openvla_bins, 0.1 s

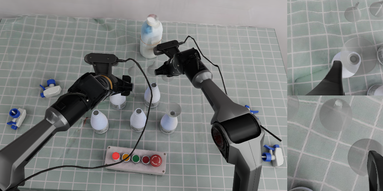R 95 -95 927, -15 3 99, 96 -23 15, 9. L -87 -41 744, 13 -16 98, 99 10 -12, 67. Camera 861, 3 -44 -90

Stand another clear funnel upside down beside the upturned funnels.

128 129 130 128 128 128 4 128 129 128 127 126 130 174
